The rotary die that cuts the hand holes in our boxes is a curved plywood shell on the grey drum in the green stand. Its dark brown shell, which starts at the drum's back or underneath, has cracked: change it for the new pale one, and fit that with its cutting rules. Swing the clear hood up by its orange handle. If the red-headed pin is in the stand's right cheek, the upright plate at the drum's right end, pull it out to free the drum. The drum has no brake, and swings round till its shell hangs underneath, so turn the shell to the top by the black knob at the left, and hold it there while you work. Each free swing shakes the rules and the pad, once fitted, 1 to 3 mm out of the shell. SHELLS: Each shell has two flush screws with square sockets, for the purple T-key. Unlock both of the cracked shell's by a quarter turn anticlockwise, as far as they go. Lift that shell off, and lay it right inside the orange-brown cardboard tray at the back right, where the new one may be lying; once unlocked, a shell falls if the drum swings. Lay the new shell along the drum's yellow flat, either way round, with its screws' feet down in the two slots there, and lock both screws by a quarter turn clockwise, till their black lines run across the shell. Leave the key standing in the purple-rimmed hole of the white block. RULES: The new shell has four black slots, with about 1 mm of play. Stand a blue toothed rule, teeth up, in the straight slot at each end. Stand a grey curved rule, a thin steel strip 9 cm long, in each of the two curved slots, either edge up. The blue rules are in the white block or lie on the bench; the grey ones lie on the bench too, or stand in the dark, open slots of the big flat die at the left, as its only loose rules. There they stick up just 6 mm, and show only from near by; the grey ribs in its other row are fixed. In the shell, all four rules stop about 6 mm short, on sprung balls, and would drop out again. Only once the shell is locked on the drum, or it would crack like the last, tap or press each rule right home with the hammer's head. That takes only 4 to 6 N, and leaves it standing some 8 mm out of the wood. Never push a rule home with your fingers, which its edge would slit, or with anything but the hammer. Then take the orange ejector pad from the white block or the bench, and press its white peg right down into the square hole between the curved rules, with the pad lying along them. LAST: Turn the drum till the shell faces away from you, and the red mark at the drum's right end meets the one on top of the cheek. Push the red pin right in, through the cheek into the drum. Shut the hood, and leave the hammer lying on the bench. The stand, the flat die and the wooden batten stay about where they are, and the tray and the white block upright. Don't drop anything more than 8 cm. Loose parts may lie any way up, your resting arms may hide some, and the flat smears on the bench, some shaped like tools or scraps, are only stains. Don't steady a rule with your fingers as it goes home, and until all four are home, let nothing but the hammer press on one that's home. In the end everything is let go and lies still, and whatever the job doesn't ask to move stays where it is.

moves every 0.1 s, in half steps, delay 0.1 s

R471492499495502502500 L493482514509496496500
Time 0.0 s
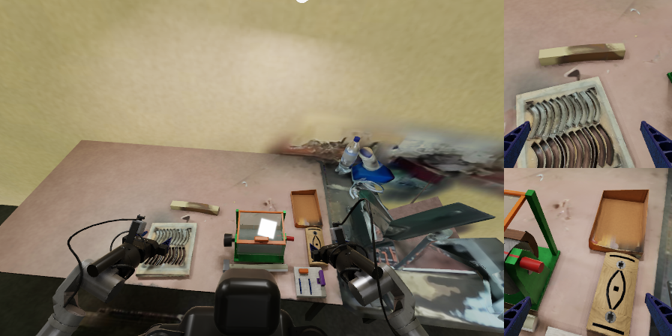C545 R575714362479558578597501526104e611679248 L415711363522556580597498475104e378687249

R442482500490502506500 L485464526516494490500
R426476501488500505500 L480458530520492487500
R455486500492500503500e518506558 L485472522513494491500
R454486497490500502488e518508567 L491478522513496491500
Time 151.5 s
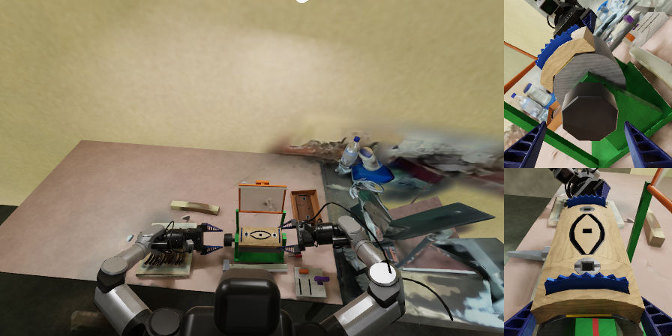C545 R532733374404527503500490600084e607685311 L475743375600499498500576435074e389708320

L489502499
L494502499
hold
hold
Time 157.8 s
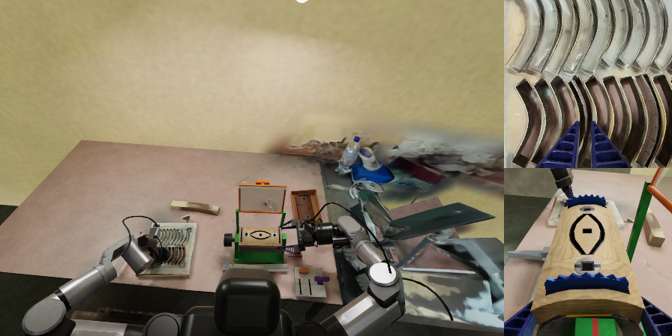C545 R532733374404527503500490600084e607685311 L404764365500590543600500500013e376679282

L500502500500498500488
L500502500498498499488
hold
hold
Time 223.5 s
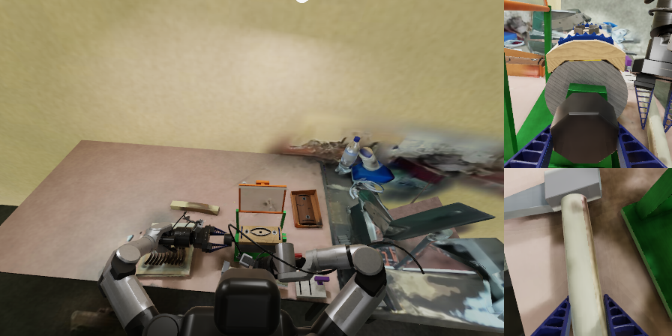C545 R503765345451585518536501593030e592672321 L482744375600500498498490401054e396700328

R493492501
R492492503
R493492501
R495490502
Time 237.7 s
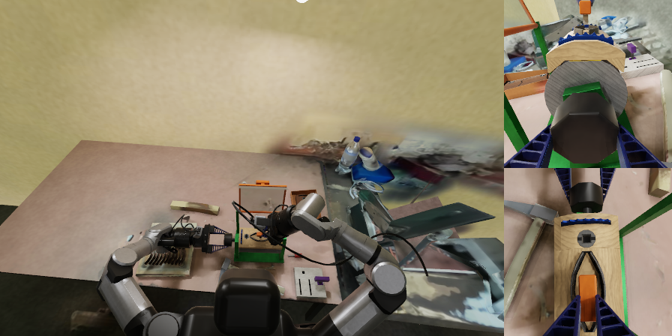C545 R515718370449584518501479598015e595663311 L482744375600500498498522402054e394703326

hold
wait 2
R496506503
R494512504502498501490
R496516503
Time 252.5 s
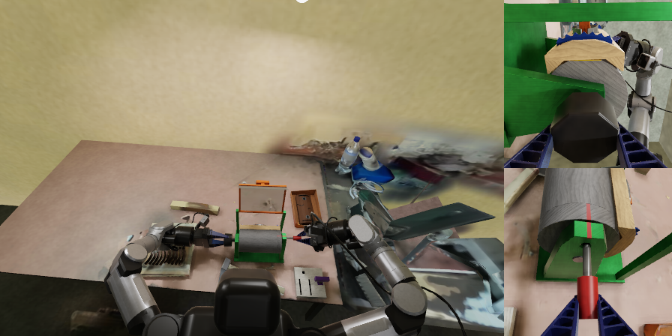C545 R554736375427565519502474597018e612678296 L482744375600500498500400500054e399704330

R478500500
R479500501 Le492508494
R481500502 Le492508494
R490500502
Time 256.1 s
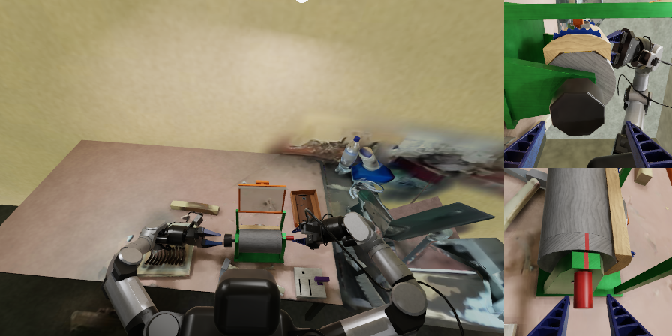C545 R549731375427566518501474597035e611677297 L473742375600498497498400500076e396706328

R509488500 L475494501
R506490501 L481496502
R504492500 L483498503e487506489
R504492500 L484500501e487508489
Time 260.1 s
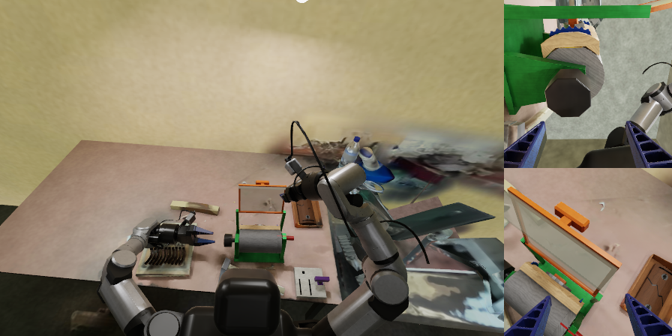C545 R536671392465573558581493558069e586651306 L466739375600499498499400500076e393706325

R461480530497536501506
R462488528499536502505
R459498529499538502500
R456506530498538504500e411478507
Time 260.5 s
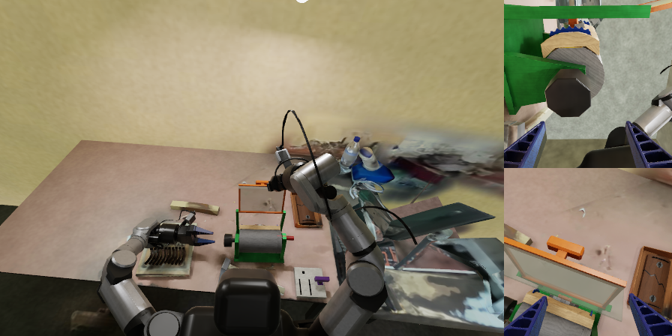C545 R528668398480574564594496533075e571645309 L466739375600499498499400500076e393706325

R458524531498534504500e419486507
R471530532502532501500
R475530523500524500500
R483528521500514500500
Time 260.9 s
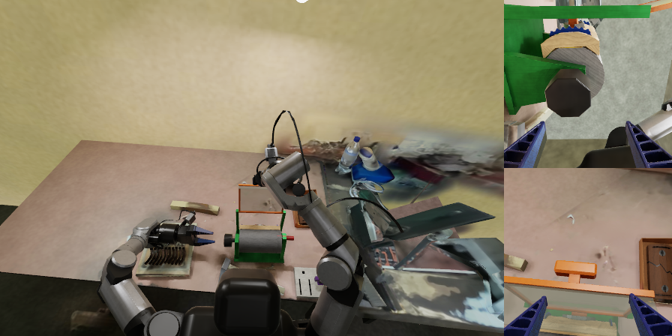C545 R519672403494574567599499511075e557643310 L466739375600499498499400500076e393706325

R492528521500510500500
R495528515500508500500
R494524513500506500500
R496518512
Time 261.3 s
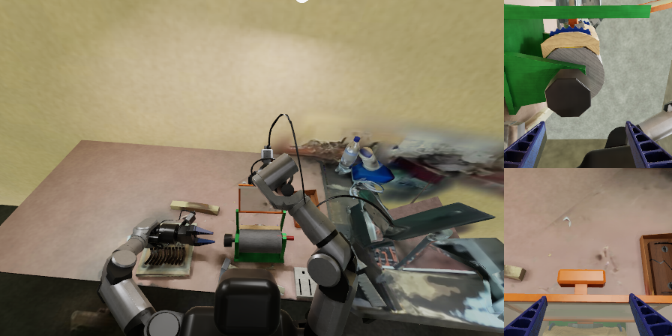C545 R517676406498574567600500503075e553644312 L466739375600499498499400500076e393706325

R496516509501504498500
R498512508
R497514505500502500500
R496512507
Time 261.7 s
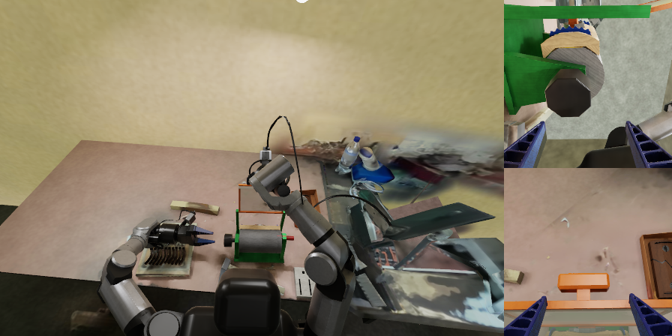C545 R516679408499574568600500501075e552644313 L466739375600499498499400500076e393706325

R496514507500504500500
R499512506
R500508504
R501504503
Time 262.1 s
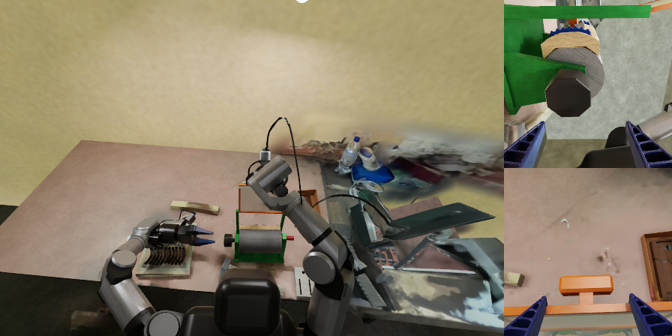C545 R516681409500573568600500499075e551645314 L466739375600499498499400500076e393706325

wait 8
R497512510
R496520516
R498522517
R498512513
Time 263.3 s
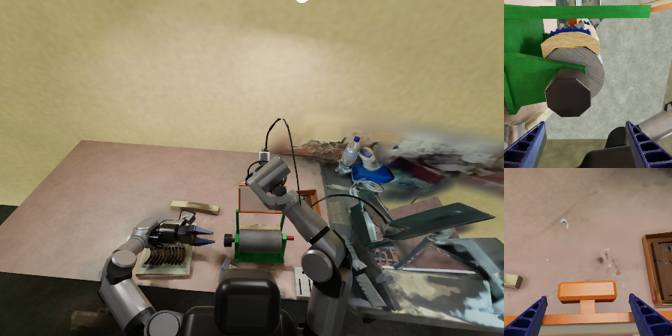C545 R515683411501573568600500499075e551646315 L466739375600499498499400500076e393706325

R499510511
R500508509
R500508509
R500508509
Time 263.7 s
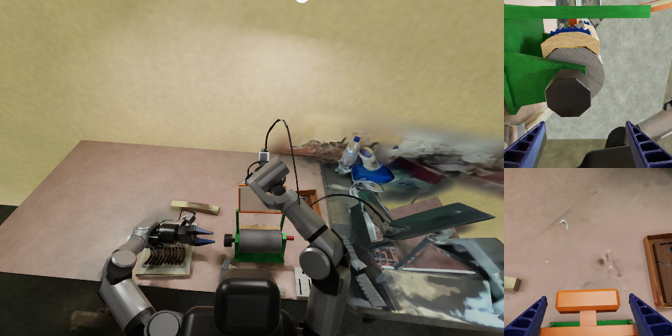C545 R515686413501574568600500499075e550647317 L466739375600499498499400500076e393706325

R500508509
R501508507
R499506506
R500504504
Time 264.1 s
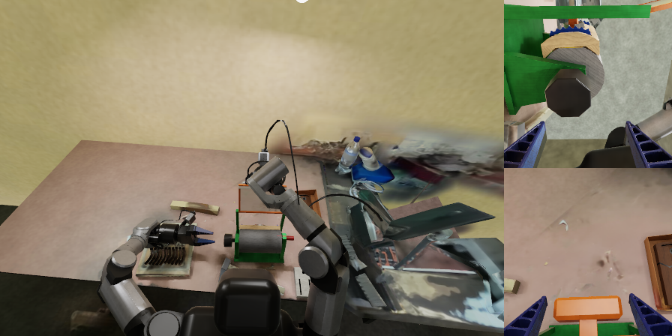C545 R515687415501573568600500499075e550648318 L466739375600499498499400500076e393706325

Re505506507
R500500500501500498460
R497500496500500500460
R499500497500500500473
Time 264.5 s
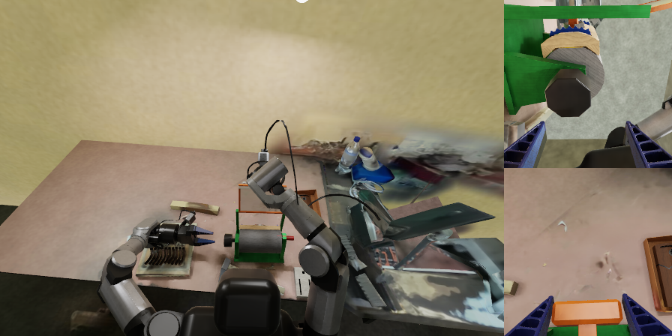C545 R515688415501573568600499499059e550648319 L466739375600499498499400500076e393706325

R499500497500500500481
R499500497500500500480
R499500497500500500480
hold
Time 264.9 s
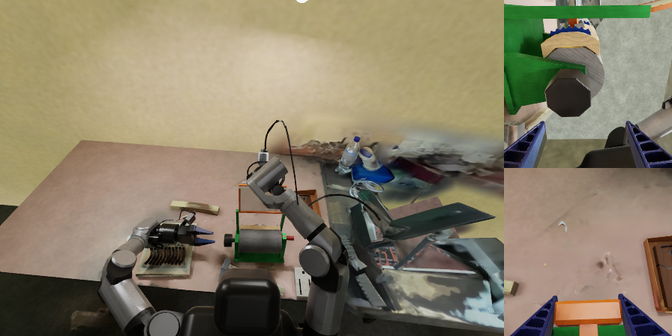C545 R515688415501573568600499499056e550648318 L466739375600499498499400500076e393706325

hold
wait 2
R500492469504500502490
R500484442506500501490
R499490453
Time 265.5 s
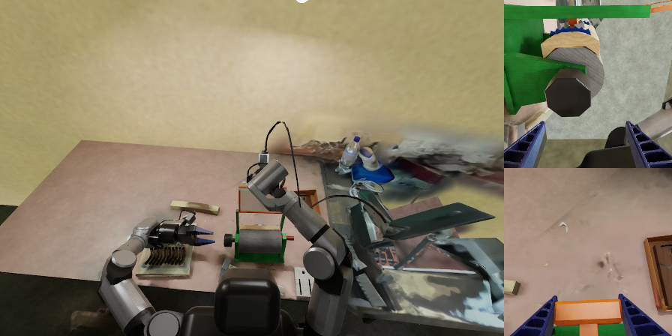C545 R515686412501572570600501498056e553646316 L466739375600499498499400500076e393706325

R499496453504498497490
R499496439505498498490
R499500453
R499506453
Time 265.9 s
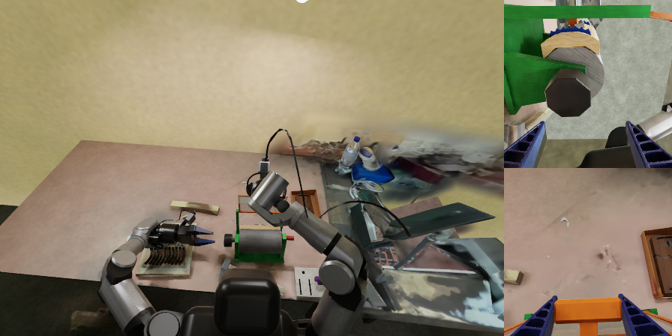C545 R515685401501569572600500499056e559641307 L466739375600499498499400500076e393706325

R499510439
R499510453e503482462
R498516454494500499490e498484463
R498522441491500500490
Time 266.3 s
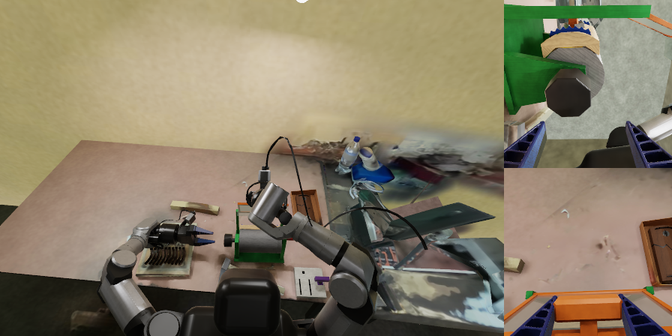C545 R515686392501569572600500499056e562638300 L466739375600499498499400500076e393706325

R498520454492500498490
R498526454487498498490
R497534443483498498490e495490473
R499528457487498498490e490488471
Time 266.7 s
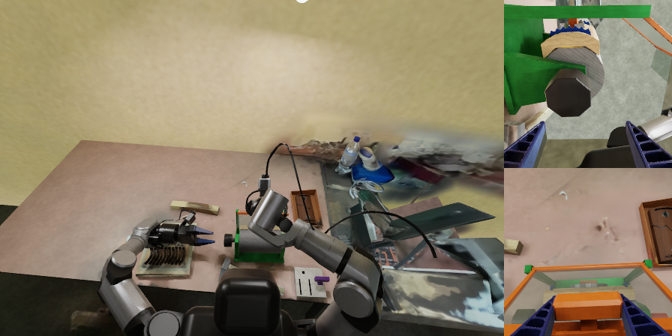C545 R515691382501575567600500498056e563637296 L466739375600499498499400500076e393706325

R498530463489500499490
R497542452482500500490
R498534463485498499490
R498536468485498499490e490494488
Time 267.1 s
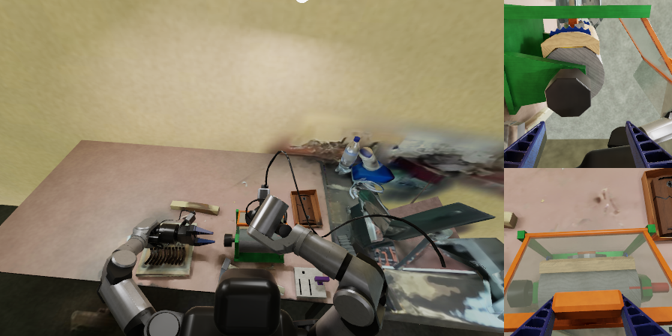C545 R515697374501581559600500498056e563635293 L466739375600499498499400500076e393706325

R496550458482498500490e485494486
R499536470488500501490
R498536477489500499490
R496542476489498499490
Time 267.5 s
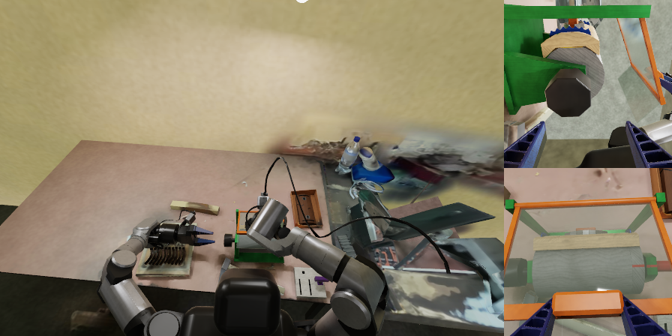C545 R515705368501586551600500498056e561635291 L466739375600499498499400500076e393706325

R497546474487498500490e484496492
R497526483493498501490e482494487
R498520490
R496524489498500499490
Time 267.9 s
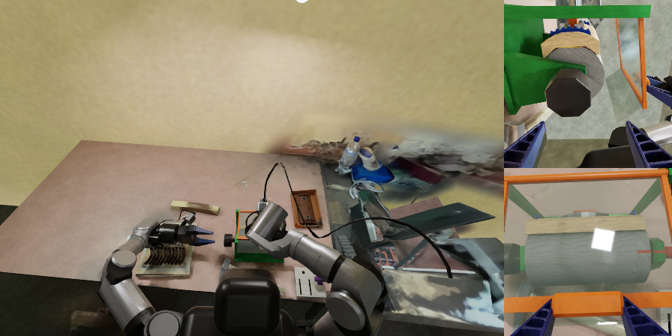C545 R515711364501589546600500499056e559634290 L466739375600499498499400500076e393706325

R496526489
R497522492
R497518492497498501490e483496489
R497516492e481496488
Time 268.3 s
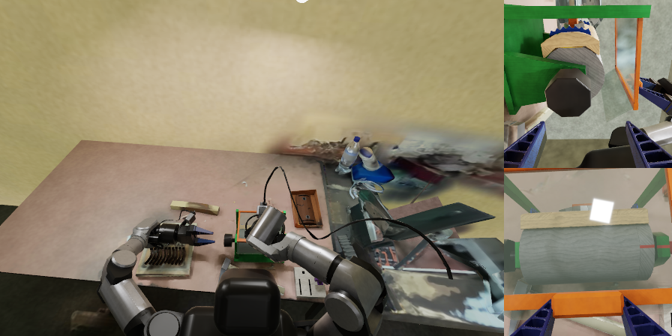C545 R515715363501589546600500498056e558634290 L466739375600499498499400500076e393706325

R498510495
R496512494
R496514494496500500490
R496512494
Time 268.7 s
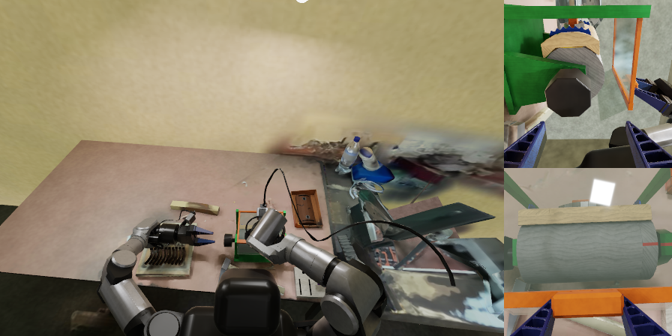C545 R515717363501589545600500499056e556634288 L466739375600499498499400500076e393706325

R496508494e489498495
R496506494e488498492
R498506495
R496506494
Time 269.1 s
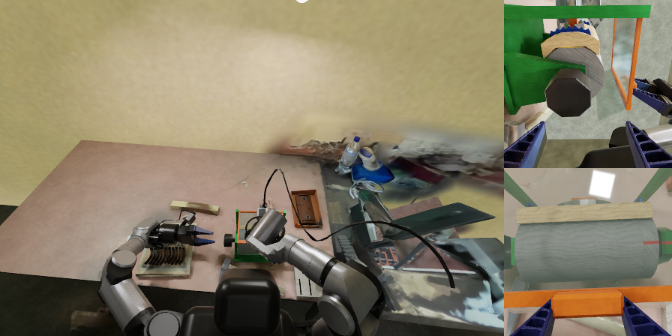C545 R515718363501590545600500499056e555633288 L466739375600499498499400500076e393706325

R496506494
R496506494
R496506494
R496506494
R496506494
R496506494
R496506494
R496506494
R496506494
R496506494498498499518
R496506494498498499518
R496502498500500500515
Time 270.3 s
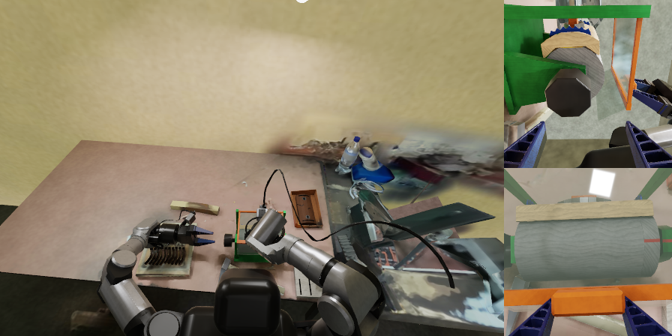C545 R515718362501590544600500499064e555633288 L466739375600499498499400500076e393706325

hold
hold
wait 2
R499472488
R499446475
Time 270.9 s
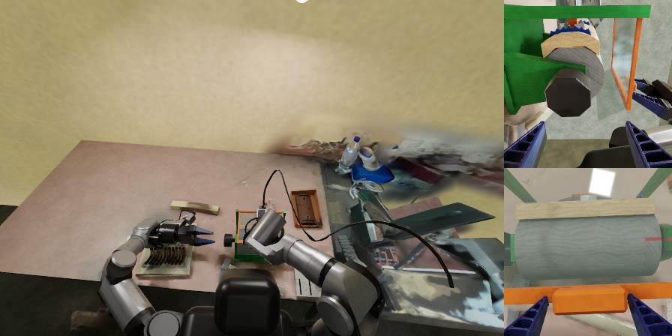C545 R515718361501590544600499498073e555633287 L466739375600499498499400500076e393706325

R497430470
R497432470
R497432470
R497432470
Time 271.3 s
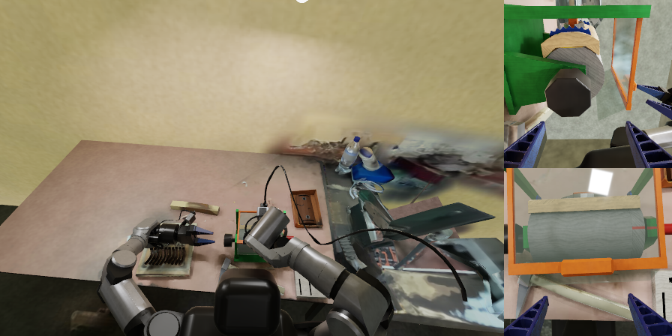C545 R515705355501590544600499498073e558633281 L466739375600499498499400500076e393706325

R497458483
R497484496e495498487
Re493498492
hold
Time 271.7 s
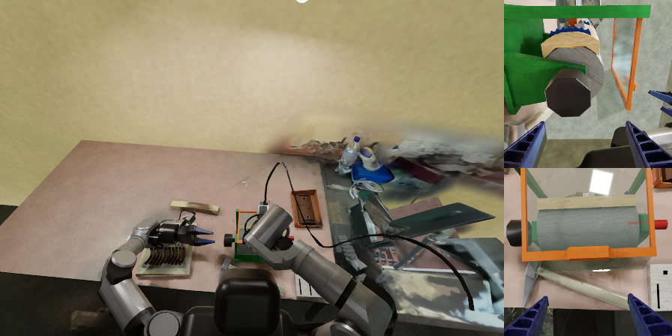C545 R514698352501590544600500499073e558632278 L466739375600499498499400500076e393706325

hold
hold
hold
hold
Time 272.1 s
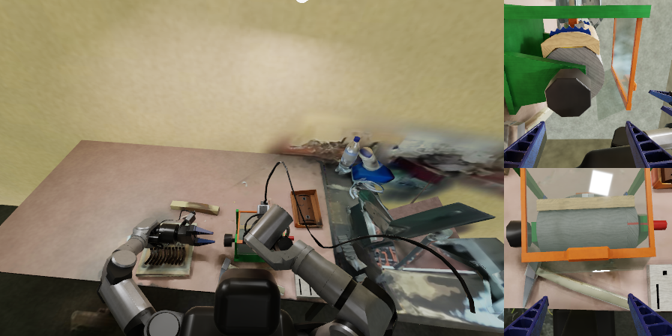C545 R515698352501590544600500499073e558632278 L466739375600499498499400500076e393706325

hold
hold
hold
hold
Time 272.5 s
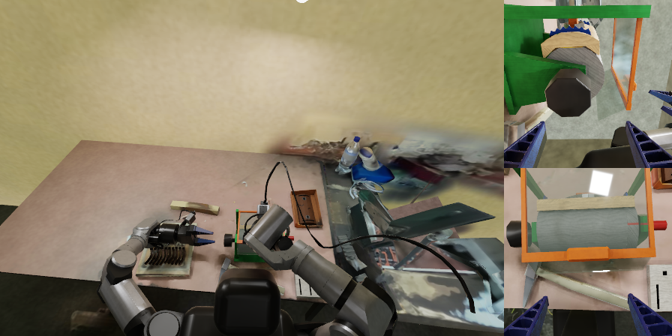C545 R515698352501590544600500499073e558632278 L466739375600499498499400500076e393706325

hold
hold
hold
hold
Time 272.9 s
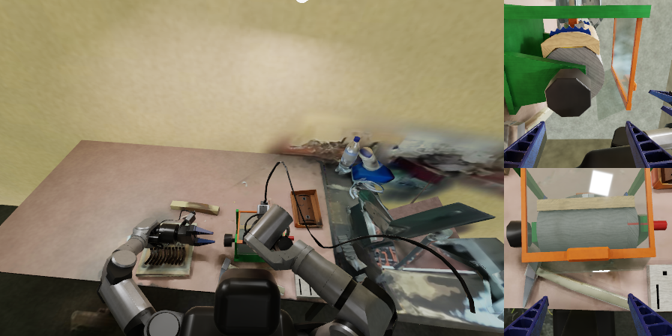C545 R515698352501590544600500499073e558632278 L466739375600499498499400500076e393706325

done
